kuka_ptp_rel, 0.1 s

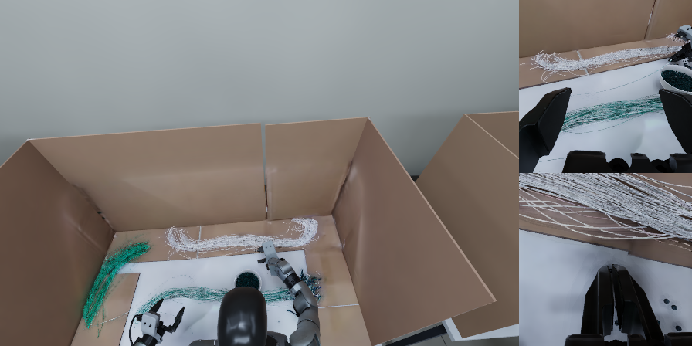R joints -62 -20 34 30 58 47 -20, 395 -66 11, 61 16 -78, 25 -97 1, 2. L joints 11 19 78 -40 -23 49 -82, 156 288 179, 91 -33 -26, -33 -94 4, 82. Camera -67 -36 1089, 68 0 -73, -2 -100 -2

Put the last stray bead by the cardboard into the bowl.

R: PTP_REL {A1 -0.23, A2 -0.58, A3 -0.94, A4 -1.88, A5 1.27, A6 2.10, A7 -1.48}
R: GRIP(0.0)
